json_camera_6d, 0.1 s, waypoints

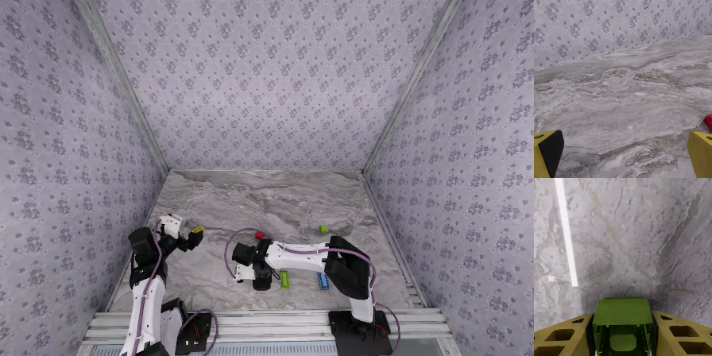R -20 392 802, -4 68 73, -4 -74 68, 31. L -277 168 769, 42 -45 79, 90 33 -29, 81. Camera 875, 3 -68 -73
{"right": {"position": [-0.020, 0.392, 0.802], "rotation": [-0.998, 0.005, -0.059, -0.044, -0.736, 0.676], "gripper": 0.031}, "left": {"position": [-0.277, 0.168, 0.769], "rotation": [0.131, -0.829, -0.543, 0.898, 0.332, -0.290], "gripper": 0.081}}

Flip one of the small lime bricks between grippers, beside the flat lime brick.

{"right": {"position": [-0.006, 0.400, 0.803], "rotation": [-0.999, 0.042, -0.016, -0.041, -0.714, 0.699], "gripper": 0.020}, "left": {"position": [-0.280, 0.170, 0.773], "rotation": [0.128, -0.838, -0.530, 0.901, 0.322, -0.291], "gripper": 0.082}}
